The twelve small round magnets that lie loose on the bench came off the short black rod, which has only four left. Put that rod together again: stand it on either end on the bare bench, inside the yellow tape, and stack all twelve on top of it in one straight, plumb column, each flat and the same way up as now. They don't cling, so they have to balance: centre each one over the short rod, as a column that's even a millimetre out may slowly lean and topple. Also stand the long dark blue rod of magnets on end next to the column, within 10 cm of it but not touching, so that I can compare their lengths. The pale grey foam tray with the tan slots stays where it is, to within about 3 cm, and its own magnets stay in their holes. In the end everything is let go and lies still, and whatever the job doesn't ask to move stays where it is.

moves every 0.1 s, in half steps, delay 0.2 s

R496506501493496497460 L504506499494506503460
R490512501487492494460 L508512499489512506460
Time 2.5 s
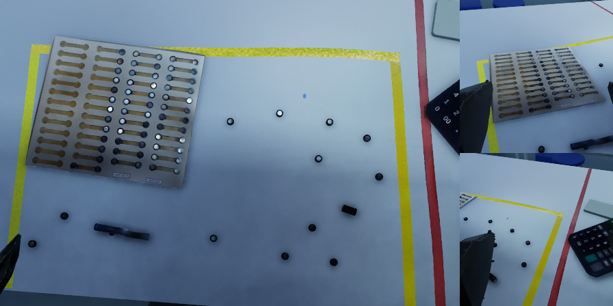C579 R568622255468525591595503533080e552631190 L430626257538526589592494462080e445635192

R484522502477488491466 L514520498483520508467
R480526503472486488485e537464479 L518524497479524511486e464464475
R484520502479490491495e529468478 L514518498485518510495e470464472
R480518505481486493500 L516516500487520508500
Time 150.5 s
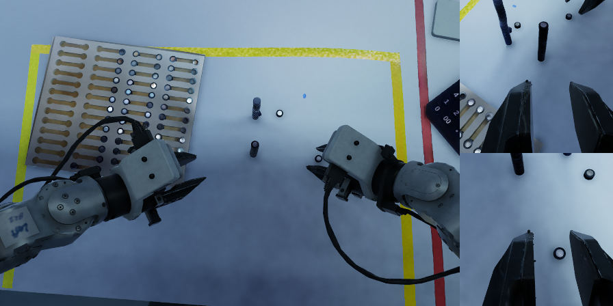C579 R525664280436568535549500587024e574611227 L486648275574558535544498410025e421594237

R518510499
R518510497
R518510497
R516510498e499510492
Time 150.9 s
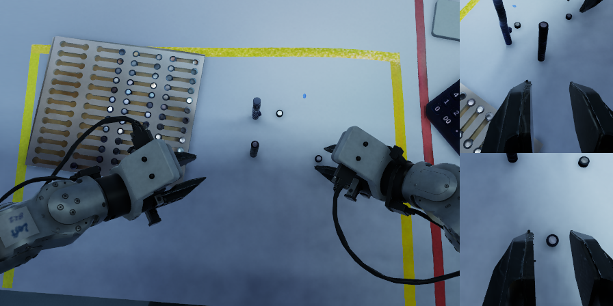C579 R528666280436568536549500587024e574612227 L486648275574558535544498410025e421594237

R516510500e499510492
R512506502
R510502503
R506502499
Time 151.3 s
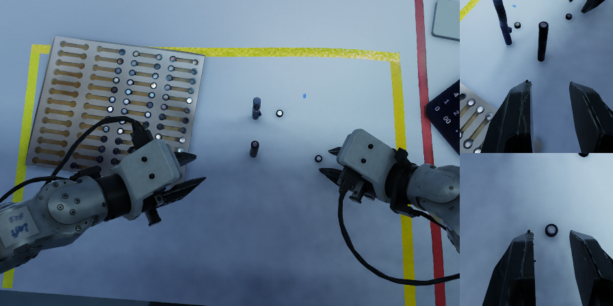C579 R530667280436568535548500587024e574613226 L486648275574558535544498410025e421594237

R504502499
R504502499
R504502499
R504502499
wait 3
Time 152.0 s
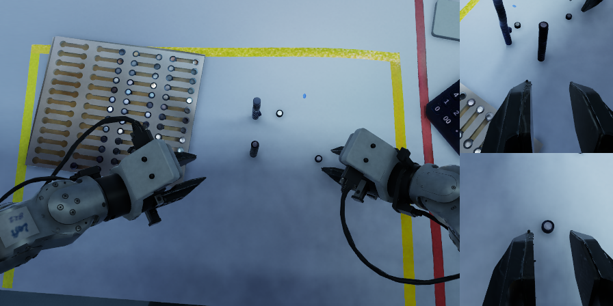C579 R531667280436568536549500587024e574613226 L486648275574558535544498410025e421594237

hold
R494506503
R491512505
R489514506
R489512506
R491510505
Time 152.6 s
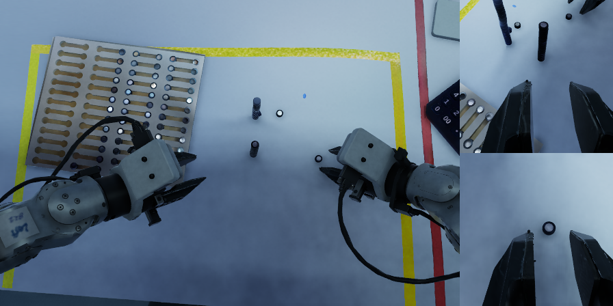C579 R530669280436568535549501587024e573614226 L486648275574558535544498410025e421594237

R493510505
R493510505
R493508505
R495506505
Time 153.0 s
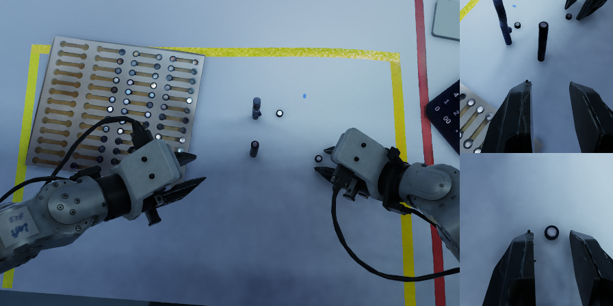C579 R529671281436569535549501587024e572616227 L486648275574558535544498410025e421594237

R498506502
R498504502
hold
hold
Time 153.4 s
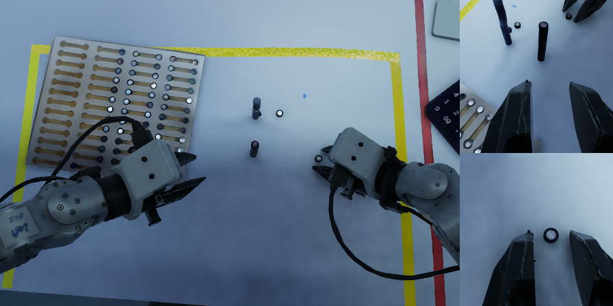C579 R528671281436568536549501587024e571616227 L486648275574558535544498410025e421594237

hold
hold
hold
hold
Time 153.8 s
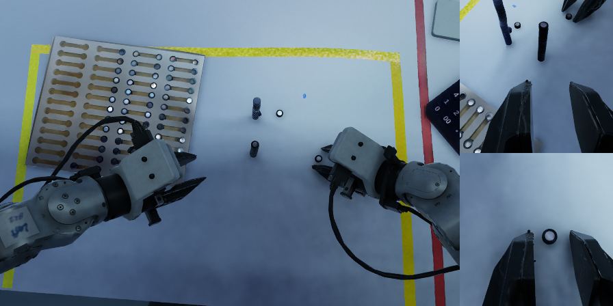C579 R528671282436568536549500587024e571616227 L486648275574558535544498410025e421594237

hold
hold
R500502498498502500476
R500502498498502500476
R499502496498500500489
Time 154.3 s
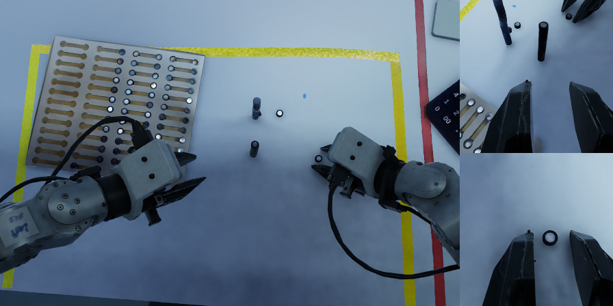C579 R528671282436568536549500587018e571617228 L486648275574558535544498410025e421594237

R499502496498500500492
R499502496498500500492
R499502496498500500492
R497482496
R497462496
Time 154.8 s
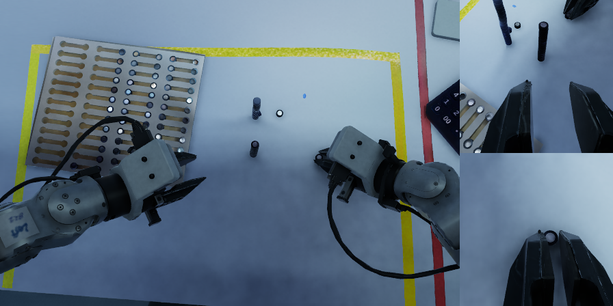C579 R528671282437568536549499587009e571616227 L486648275574558535544498410025e421594237

R471436496
R440412503505500505492
R421410501505500505492
R419414499505500505492
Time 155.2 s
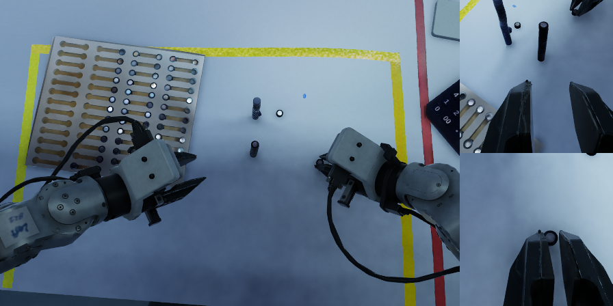C579 R526666280438571533549502587009e573613227 L486648275574558535544498410025e421594237

R442440502
R462462505
R477476511
R482478513507500503492
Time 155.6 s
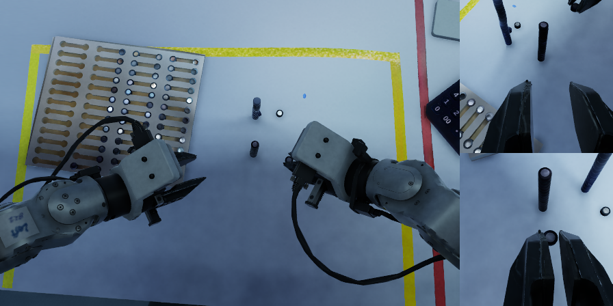C579 R515656278437570533548502588009e573611231 L486648275574558535544498410025e421594237

R484478514507500503492
R484478514507500503492
R482478515507502503492e491510507
R484480512507502505492e493510505
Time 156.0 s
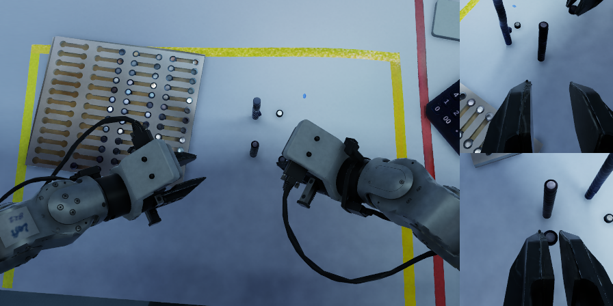C579 R512655278437571533548502588009e572611232 L486648275574558535544498410025e421594237

R490480514509500505492
R496484515508500503492
R496484515508500503492
R496484515508502503492
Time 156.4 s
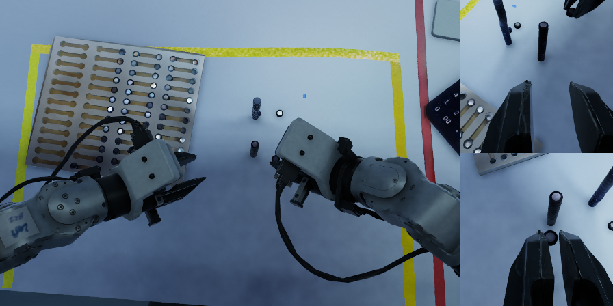C579 R510654278437570532548504587009e571612233 L486648275574558535544498410025e421594237

R496484515508502503492
R497486510506500501492
R497490507
R499494504
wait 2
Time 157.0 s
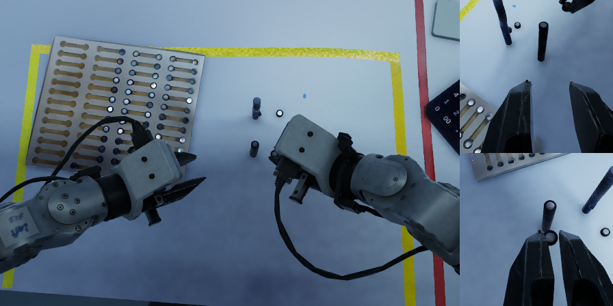C579 R510652280436569534549501587009e570612234 L486648275574558535544498410025e421594237

hold
R489500506
R479502511
R477506511
R483512508
R487510508
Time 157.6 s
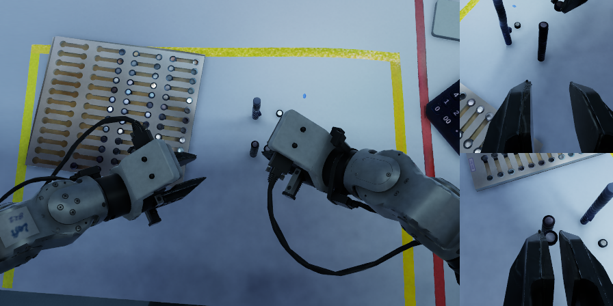C579 R507651282435568535548500588009e569613235 L486648275574558535544498410025e421594237

R491510505
R493510505
R493508505
R492506503
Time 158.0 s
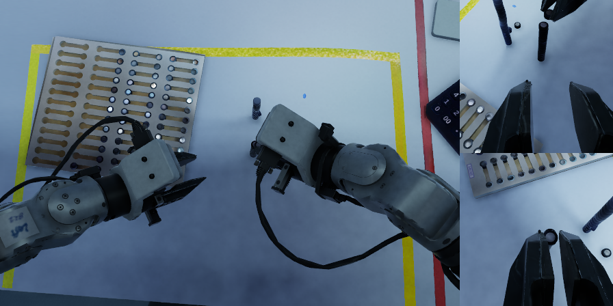C579 R505652283436568535548501588009e567614238 L486648275574558535544498410025e421594237

R498510500
R500514500
R500512500
R500508498
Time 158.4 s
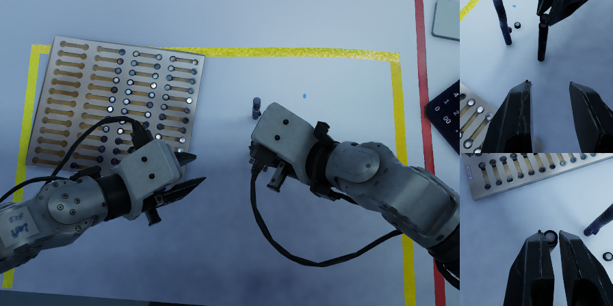C579 R503652283436568535548501588009e566615239 L486648275574558535544498410025e421594237

R499506496
R499506496
R499506496
R499506496
R500504498
hold
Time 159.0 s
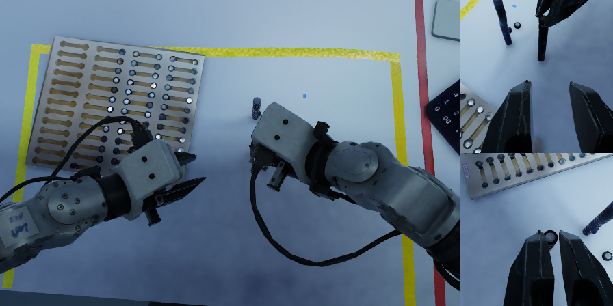C579 R504653284436569535549500587009e566615239 L486648275574558535544498410025e421594237

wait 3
R500500500500500500517
R500500500500500500517
R500500500500500500512
hold
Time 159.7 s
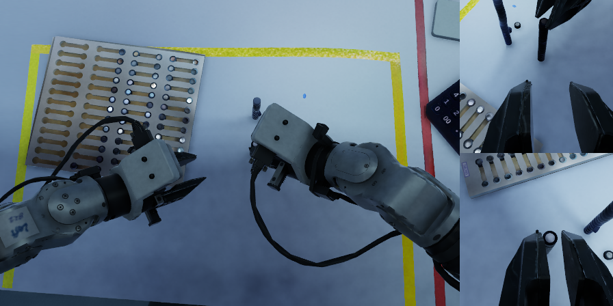C579 R504654284437569535549501587018e566615239 L486648275574558535544498410025e421594237

hold
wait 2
R521500493
R540498484
R544512510
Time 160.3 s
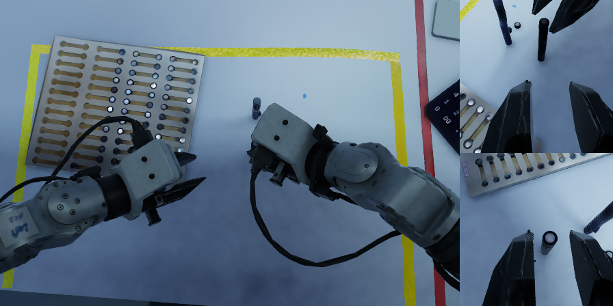C579 R504654284437569535549501587024e566615239 L486648275574558535544498410025e421594237

R532526538
R530540554
R521528535
R519522532
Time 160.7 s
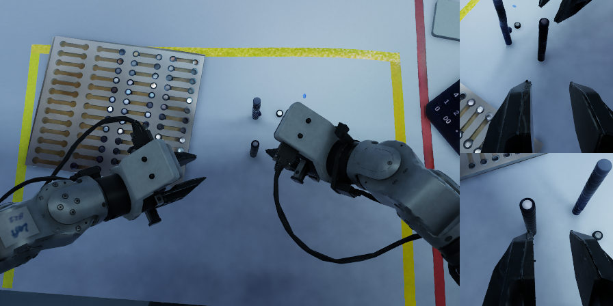C579 R510656285436569535549502587024e568614236 L486648275574558535544498410025e421594237

R514522530
R515522532
R516520528
R513514522
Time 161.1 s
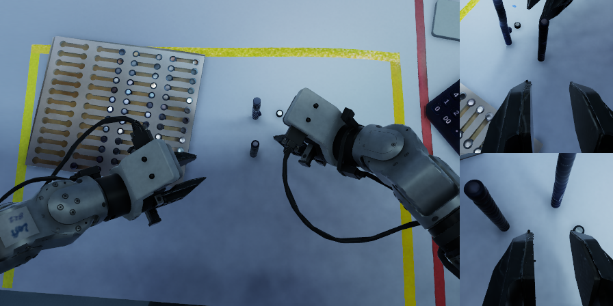C579 R514663291436569535549502587024e565616238 L486648275574558535544498410025e421594237

R509510519
R508506517
R506504515
R506502513
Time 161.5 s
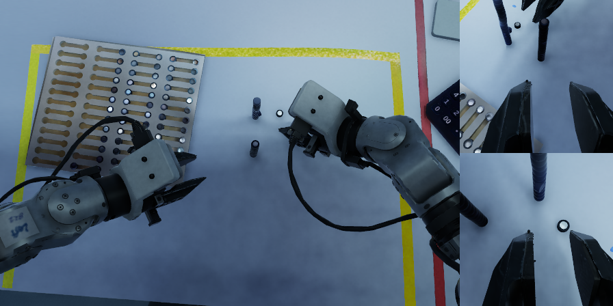C579 R516666295436569535549501587024e563617239 L486648275574558535544498410025e421594237

R504502512
R504502512
R502502512
R501500510
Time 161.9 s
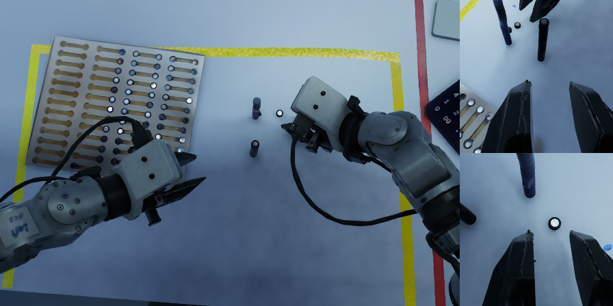C579 R517667296436569535549501587024e562618240 L486648275574558535544498410025e421594237

R501496506
R501494504
R499494504
R499494504
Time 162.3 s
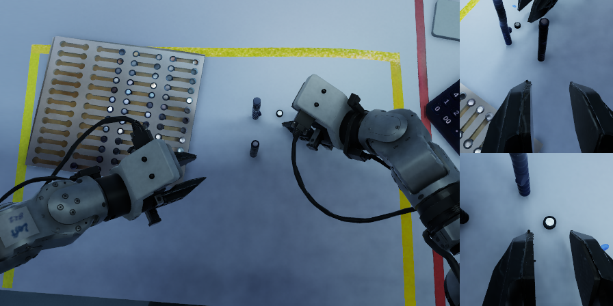C579 R517668297437569535550501587024e561618241 L486648275574558535544498410025e421594237

R500496502
hold
hold
hold
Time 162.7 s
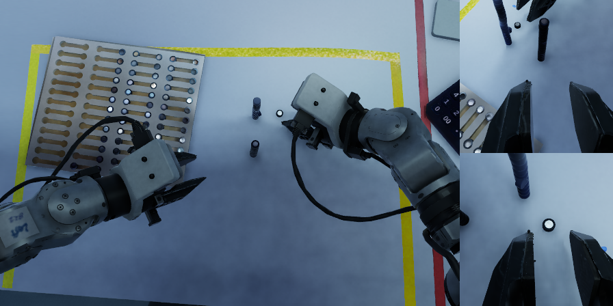C579 R517668297436569535549501587024e561618241 L486648275574558535544498410025e421594237

hold
R493504505
R489510506
R489514508
R493516505
R493514505
R495512505
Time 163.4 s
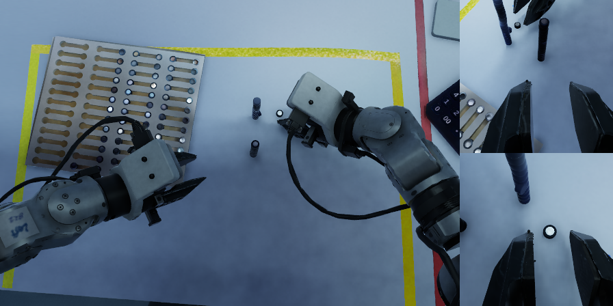C579 R515669298436568535549501587024e559619242 L486648275574558535544498410025e421594237

R495512505
R496510503
R498510500
R498508498
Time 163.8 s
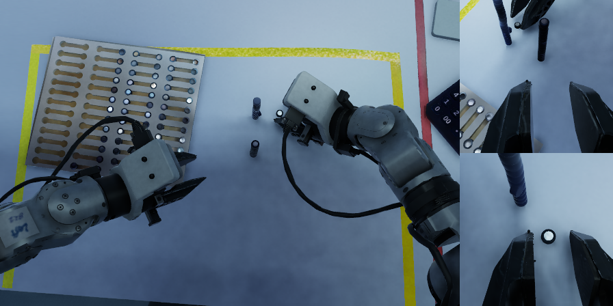C579 R514671299436568536549501587024e557619243 L486648275574558535544498410025e421594237

R498506498
R498504498
R498504498
R498504498
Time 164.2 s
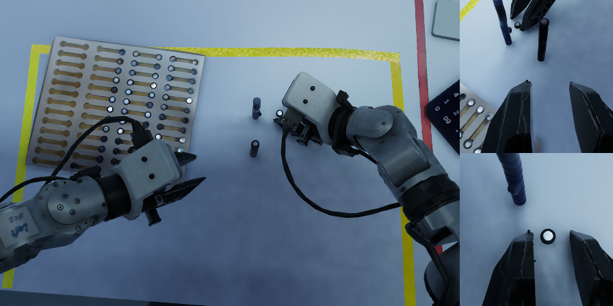C579 R514671299436568536549500587024e557620243 L486648275574558535544498410025e421594237

R498504498
R498504498
hold
hold
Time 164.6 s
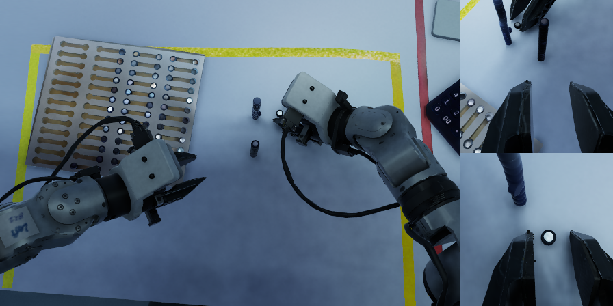C579 R514671299436568536549501587024e556620243 L486648275574558535544498410025e421594237

hold
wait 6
R502502498498500500476
R502502498498500500476
R500502498498500500488
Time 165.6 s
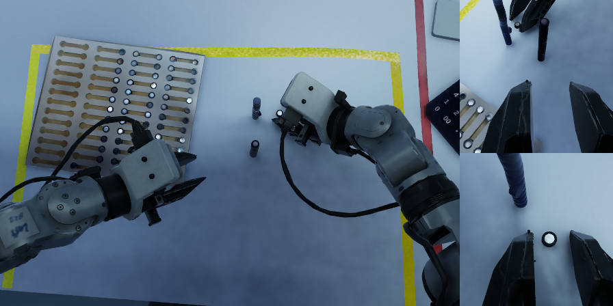C579 R514671300436568536549500587018e556620243 L486648275574558535544498410025e421594237

R500502498498500500492
R502502498500500500492
R500502498500500500492
R499478494
R501456492
R494430460
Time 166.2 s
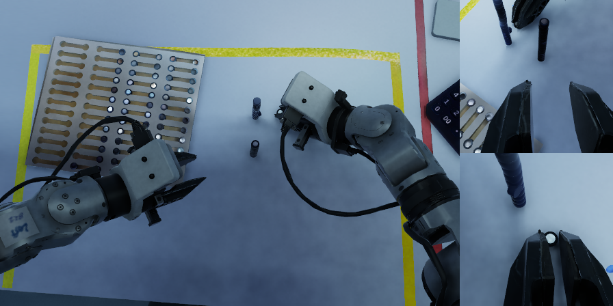C579 R514671299437569535549501587009e557619243 L486648275574558535544498410025e421594237

R485410439505500505492
R477406421505498507492
R468406420505498507492
R464422443505498507492
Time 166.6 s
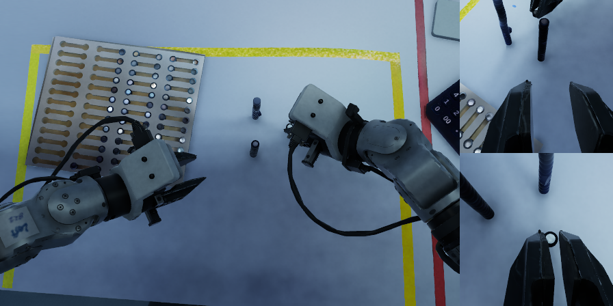C579 R516663290439572534550501587009e565616238 L486648275574558535544498410025e421594237

R461438465505498507492
R472462488505500505492e498506498
R488476502505500503492e498506498
R495482509505500503492
